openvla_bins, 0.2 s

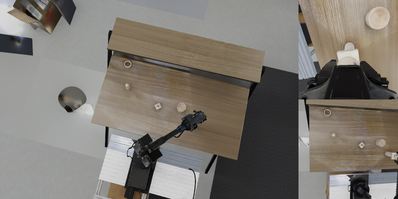R 217 113 1240, 0 24 97, 41 -89 22, 40. Camera 1368, -1 -22 -98

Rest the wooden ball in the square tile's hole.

128 130 131 130 132 129 156
